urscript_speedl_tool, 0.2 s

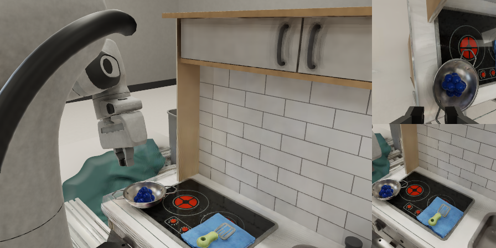R -143 315 664, 21 94 -28, 56 -35 -75, 21. Camera 398, 0 32 95, 100 0 0

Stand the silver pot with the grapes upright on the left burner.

speedl(in_tool([0.009, -0.004, 0.021, 0.04, -0.02, -0.02]), a=5)
rq_move(184)
